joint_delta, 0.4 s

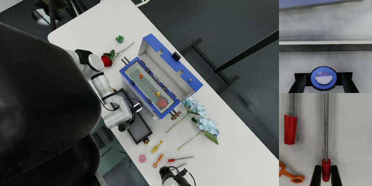R joints -5 -68 32 -84 -66 43 -68, 149 -465 22, -4 1 -100, -22 -98 0, 14. L joints -55 10 -85 -87 25 81 -8, 169 -50 40, 15 0 -99, -1 -100 0, 61. Camera 202 -124 894, 12 18 -98, 82 -58 0

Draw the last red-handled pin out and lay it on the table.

R491512506517507495494518 L500497496515505487507475
